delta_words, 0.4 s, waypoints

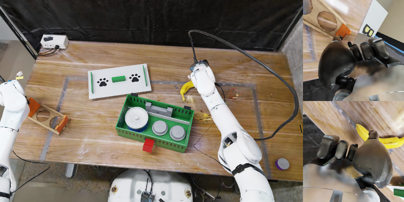R 249 982 635, 34 94 -3, -12 1 -99, 59, tips -34 -127 242, -32 -198 243, -7 -144 142, 13 -146 137, 32 -150 128. L -607 936 474, 4 98 -17, -89 11 45, 27, tips -33 150 231, -33 186 232, -12 153 144, 5 159 133, 24 162 123. Camera 1038, 0 89 46, 100 0 0

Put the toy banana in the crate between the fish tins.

R down 34 near 1 cw 1 open 2t500500500i500501500 L tipaway 0 open 2t500500500i500500500
